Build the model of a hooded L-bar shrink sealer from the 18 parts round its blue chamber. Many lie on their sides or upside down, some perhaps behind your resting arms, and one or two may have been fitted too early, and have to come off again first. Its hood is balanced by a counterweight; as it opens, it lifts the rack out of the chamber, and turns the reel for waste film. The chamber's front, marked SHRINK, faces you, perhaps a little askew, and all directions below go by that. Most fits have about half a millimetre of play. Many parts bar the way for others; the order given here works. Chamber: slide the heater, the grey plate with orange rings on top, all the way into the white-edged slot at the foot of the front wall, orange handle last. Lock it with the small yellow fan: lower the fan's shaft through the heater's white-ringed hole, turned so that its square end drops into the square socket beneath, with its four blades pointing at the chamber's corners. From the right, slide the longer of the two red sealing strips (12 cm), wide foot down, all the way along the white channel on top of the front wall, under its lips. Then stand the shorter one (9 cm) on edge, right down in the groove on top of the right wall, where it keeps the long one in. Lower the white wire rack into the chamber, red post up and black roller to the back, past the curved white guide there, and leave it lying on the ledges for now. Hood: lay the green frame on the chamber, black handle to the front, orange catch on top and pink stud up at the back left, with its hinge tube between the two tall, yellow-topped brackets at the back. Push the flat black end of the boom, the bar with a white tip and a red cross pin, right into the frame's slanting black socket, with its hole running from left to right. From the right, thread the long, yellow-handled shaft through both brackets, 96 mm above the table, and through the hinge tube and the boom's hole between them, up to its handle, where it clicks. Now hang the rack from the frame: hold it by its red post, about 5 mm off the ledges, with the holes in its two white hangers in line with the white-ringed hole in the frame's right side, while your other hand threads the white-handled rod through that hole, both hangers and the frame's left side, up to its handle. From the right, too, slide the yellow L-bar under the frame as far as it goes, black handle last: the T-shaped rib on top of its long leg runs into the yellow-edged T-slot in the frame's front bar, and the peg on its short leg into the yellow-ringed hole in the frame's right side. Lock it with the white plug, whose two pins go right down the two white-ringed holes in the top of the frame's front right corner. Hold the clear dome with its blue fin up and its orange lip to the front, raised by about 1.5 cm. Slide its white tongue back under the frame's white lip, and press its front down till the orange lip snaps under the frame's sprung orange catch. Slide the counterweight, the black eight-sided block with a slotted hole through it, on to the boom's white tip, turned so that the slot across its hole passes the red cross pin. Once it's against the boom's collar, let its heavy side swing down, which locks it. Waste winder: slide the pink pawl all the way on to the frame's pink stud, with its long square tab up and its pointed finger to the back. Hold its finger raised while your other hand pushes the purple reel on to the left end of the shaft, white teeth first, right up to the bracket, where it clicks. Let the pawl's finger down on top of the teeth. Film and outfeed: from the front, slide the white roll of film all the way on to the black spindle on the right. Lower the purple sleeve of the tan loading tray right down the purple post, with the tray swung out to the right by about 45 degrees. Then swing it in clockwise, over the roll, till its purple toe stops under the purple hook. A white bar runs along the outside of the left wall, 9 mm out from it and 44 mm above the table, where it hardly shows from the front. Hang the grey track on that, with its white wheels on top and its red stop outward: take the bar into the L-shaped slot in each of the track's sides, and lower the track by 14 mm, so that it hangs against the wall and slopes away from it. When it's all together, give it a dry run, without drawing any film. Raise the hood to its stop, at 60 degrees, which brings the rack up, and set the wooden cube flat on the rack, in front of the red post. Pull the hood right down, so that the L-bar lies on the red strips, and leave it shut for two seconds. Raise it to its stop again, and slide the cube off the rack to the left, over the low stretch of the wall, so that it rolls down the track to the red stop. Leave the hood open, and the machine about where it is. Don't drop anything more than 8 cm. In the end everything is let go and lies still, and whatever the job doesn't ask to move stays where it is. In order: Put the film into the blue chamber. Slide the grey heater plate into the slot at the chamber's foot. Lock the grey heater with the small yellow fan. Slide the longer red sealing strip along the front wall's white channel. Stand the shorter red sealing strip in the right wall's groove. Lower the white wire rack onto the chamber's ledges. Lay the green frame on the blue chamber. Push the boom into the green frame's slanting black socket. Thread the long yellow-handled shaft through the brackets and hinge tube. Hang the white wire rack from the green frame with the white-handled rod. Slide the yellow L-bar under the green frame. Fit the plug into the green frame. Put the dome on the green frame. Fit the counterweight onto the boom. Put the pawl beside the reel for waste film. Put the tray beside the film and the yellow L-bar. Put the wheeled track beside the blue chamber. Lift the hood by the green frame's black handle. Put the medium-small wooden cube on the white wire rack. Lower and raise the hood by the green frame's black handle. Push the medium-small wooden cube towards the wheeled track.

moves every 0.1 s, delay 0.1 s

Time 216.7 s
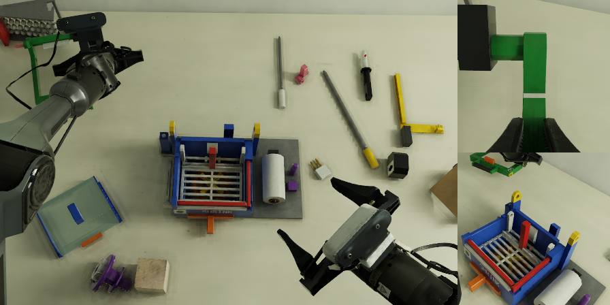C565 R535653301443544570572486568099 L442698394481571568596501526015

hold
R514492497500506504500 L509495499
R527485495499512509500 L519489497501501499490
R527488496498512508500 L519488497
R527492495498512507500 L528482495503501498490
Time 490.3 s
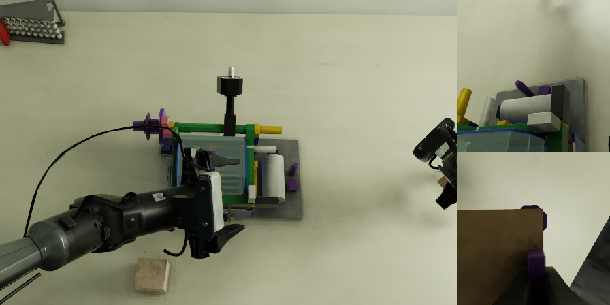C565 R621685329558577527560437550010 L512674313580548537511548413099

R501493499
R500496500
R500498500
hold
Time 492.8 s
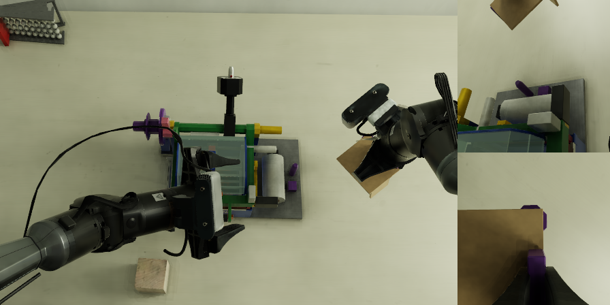C565 R573679335509596526578477558010 L512674313580548537511548413099

R464500495496494510491
R457500493496493512491
R467501495497495509491
R470502495496496508491
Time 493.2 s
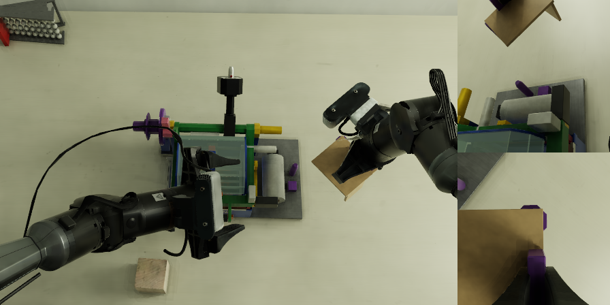C565 R561678333496597523577488563010 L512674313580548537511548413099

R472501495496496508491
R472502495496495508491
R474504495496495507491
R479504496497496506491
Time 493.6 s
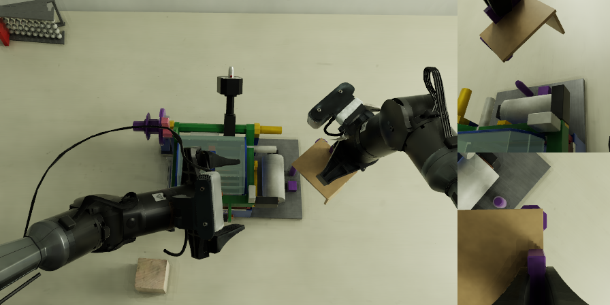C565 R553677331487597520574496567010 L512674313580548537511548413099

R485504497497498504491
R489508499498498503491
R492511499
R493513500
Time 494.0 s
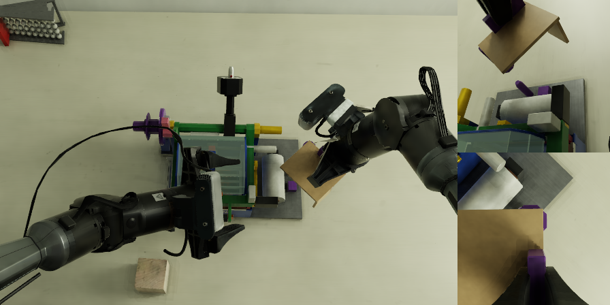C565 R550678330483597519573499568010 L512674313580548537511548413099

R494515500
R494517501499500501491
R495516501
R496513501
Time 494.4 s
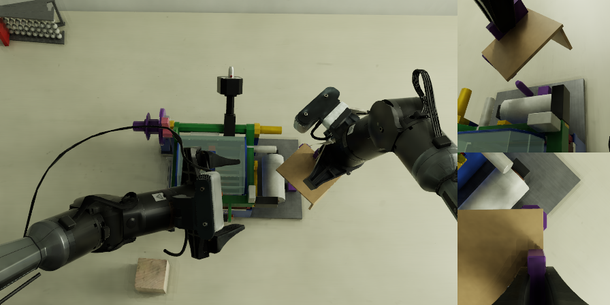C565 R549680330483597518573500569010 L512674313580548537511548413099

R497510501
R498509501
R498509500
R499507500
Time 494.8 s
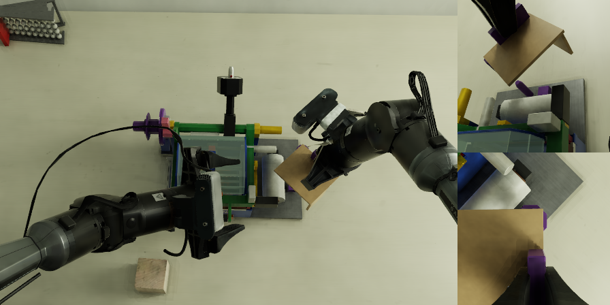C565 R548681330483597518573500569010 L512674313580548537511548413099

R499504500
hold
hold
hold
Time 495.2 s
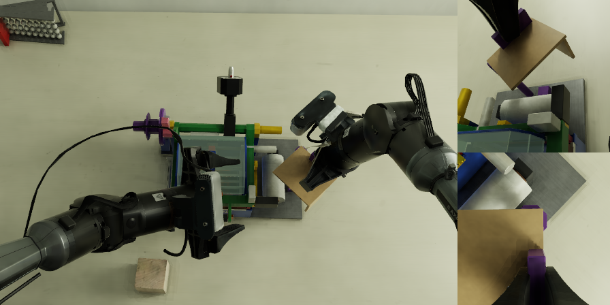C565 R548682331482597518573501569010 L512674313580548537511548413099

hold
R500502500500499500491
R500503499
R500505499
R501506500
R501506500
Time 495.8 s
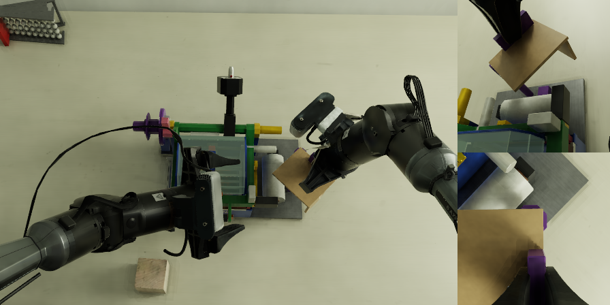C565 R548684330482597518572501569010 L512674313580548537511548413099

R501507500
R501506500
R501505499
R501505499
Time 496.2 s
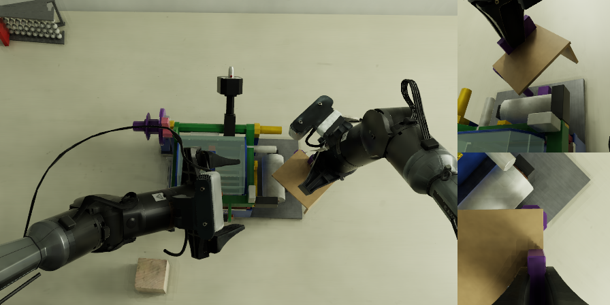C565 R548686330482597518572500569010 L512674313580548537511548413099

R501506499
R501508499
R500510499
R500509500
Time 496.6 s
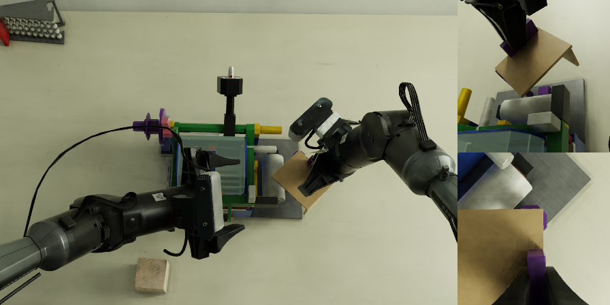C565 R548688330482597518572500569010 L512674313580548537511548413099

R500509500
R500508500
R500507500
R500508500
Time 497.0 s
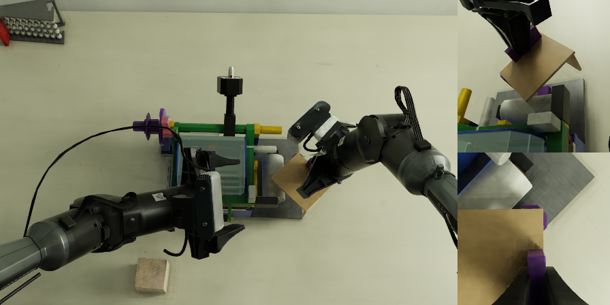C565 R548690331482597518572500569010 L512674313580548537511548413099

R500508500
R500508500
R500507500
R500507500
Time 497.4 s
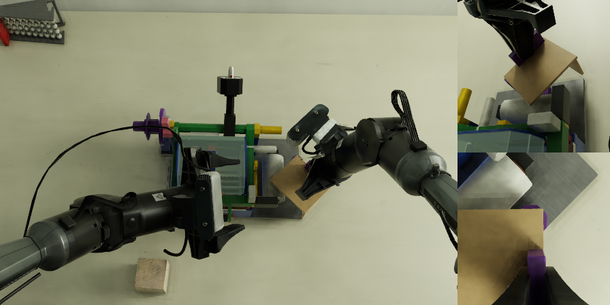C565 R548693331482597518572500569010 L512674313580548537511548413099

R500507500
R500508500
R500505500
R500503500
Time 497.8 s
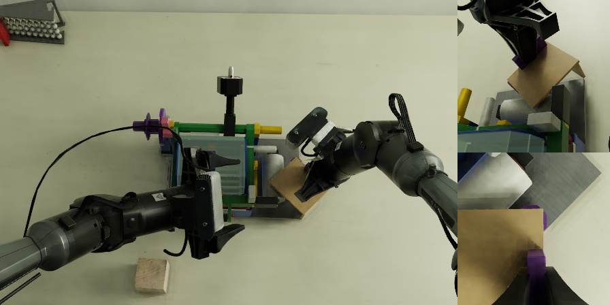C565 R548694331482597518572500570010 L512674313580548537511548413099

R500500500
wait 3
R500500500500503500491
R499499499500505500491
R498499498500509500491
R497499497501512500491
R497499496501514500491
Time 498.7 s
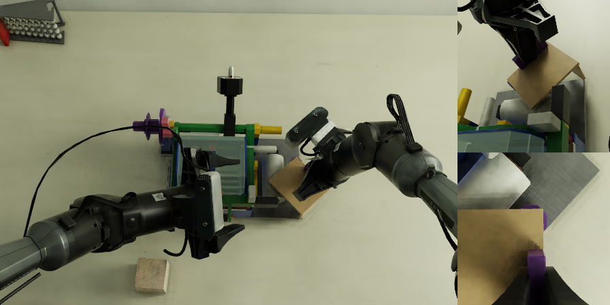C565 R547694330484597519578501562010 L512674313580548537511548413099

R496499497501515500491
R496499497500516500491
R496499497500516500491
R496499497501516500491
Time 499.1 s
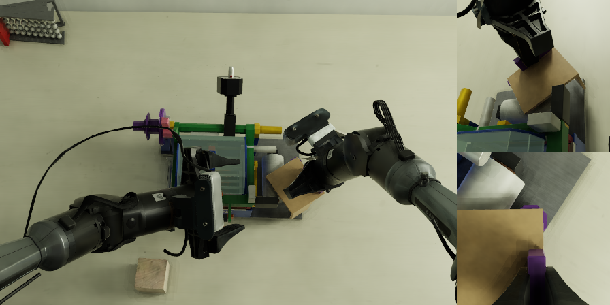C565 R546694329488597521588501548010 L512674313580548537511548413099

R496499497501516500491
R496499497501516500491
R496499498500515500491
R496499498500515500491
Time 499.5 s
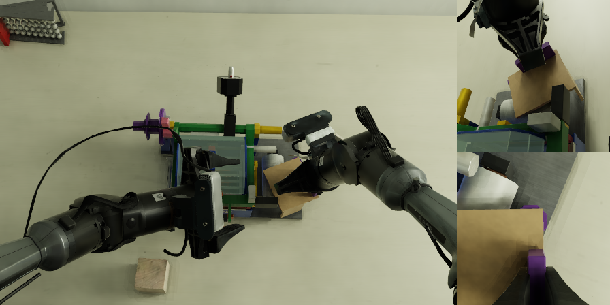C565 R545694328491597523594501533010 L512674313580548537511548413099

R496500498500515500491
R495499498500516499491
R495499498500516499491
R495499499500516499491
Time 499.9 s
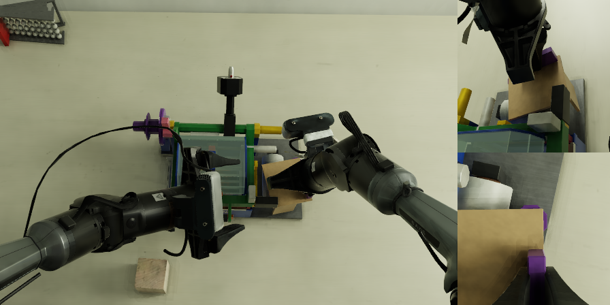C565 R544694327495597525599501516010 L512674313580548537511548413099

R496499499500516499491
R496499500500515499491
R496499500499515499491
R497499500499510499491
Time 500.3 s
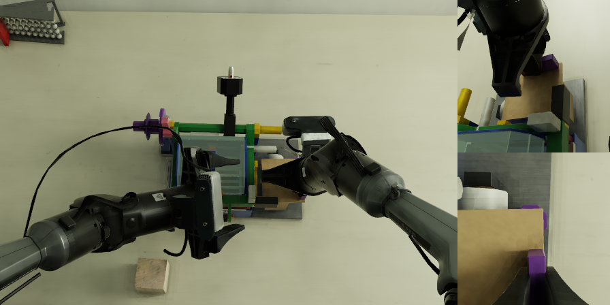C565 R542694327500597525600501497010 L512674313580548537511548413099

R499499500500506499491
hold
hold
hold
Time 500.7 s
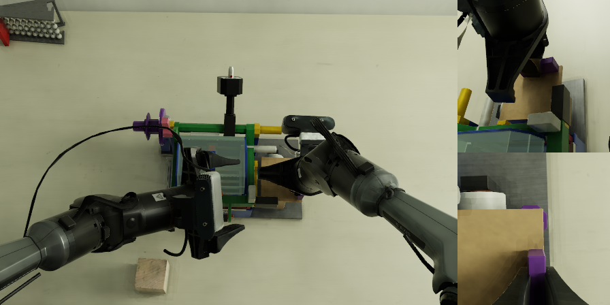C565 R542694327501597525600500495010 L512674313580548537511548413099

hold
hold
hold
hold
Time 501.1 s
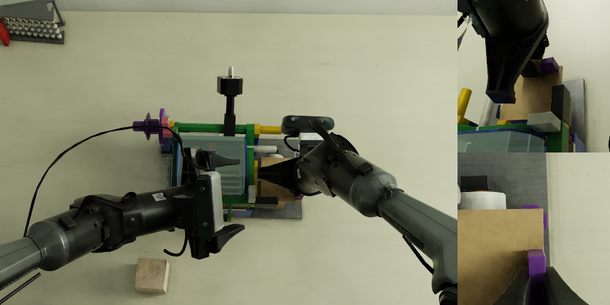C565 R542694326502597526600499495010 L512674313580548537511548413099

hold
hold
R500499501500501500515
R500499501500501500515
R500499501500500500511
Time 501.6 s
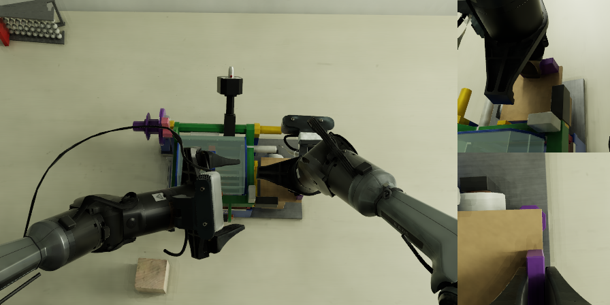C565 R541694327502597526600501491022 L512674313580548537511548413099

R501501499499497499500
R501501499499496499500
R501501499500496499500
hold
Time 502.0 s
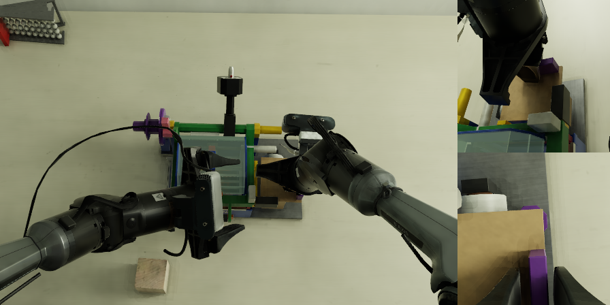C565 R541694327501597525600500493023 L512674313580548537511548413099

hold
hold
hold
R500494498 L496497512500497499500
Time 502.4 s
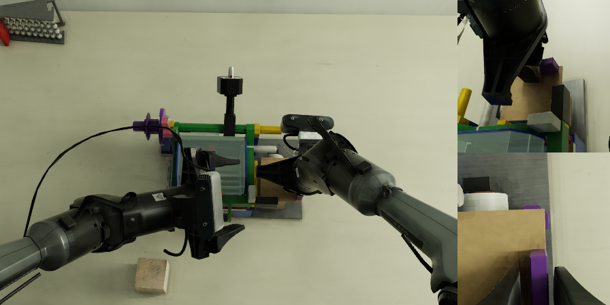C565 R541694327501597525600500494023 L512674313580548537511548413099

R500488497 L493493524500493497500
R501479494501499500500 L489489535500490495500
R501471493502498501500 L486485542500488494500
R499466492502497502500 L485483545500487493500
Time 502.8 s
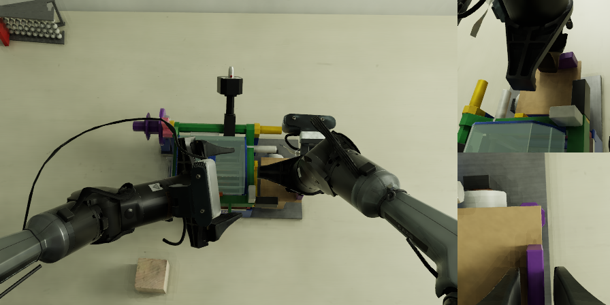C565 R542689325502597526600500495023 L509671323577545544521548415099

R498473494502498502500 L489486534500490494500
R498474494505496504500 L488487533500490494500
R498473492507495505500 L485486535501490494500
R498471490509493506500 L481484540501488493500
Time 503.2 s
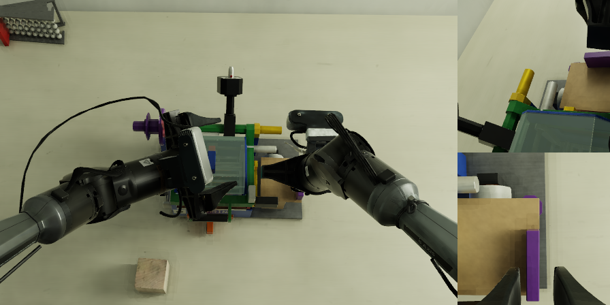C565 R542681323497595530600503500023 L505668334574541553533546418099

R498479492507494505500 L485487532501491494500
R499480492508494505500 L484487531501491493500
R499478491510493506500 L481486534501490493500
R499474490512492507500 L477485539501488492500
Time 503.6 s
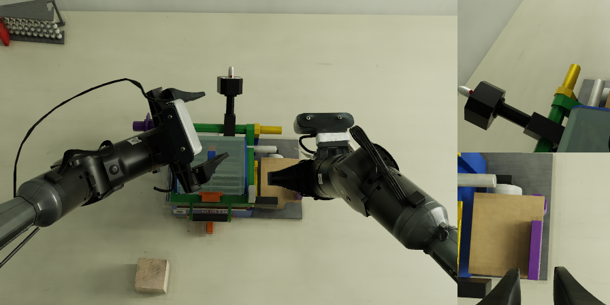C565 R543676320492593536600506506023 L500666342571537560543544421099

R498479493509493506500 L482487531501490494500
R498480493510493506500 L481488530501490494494
R499479491511493506500 L478487532501490493494
R500477489513492507500 L473486537501489493500
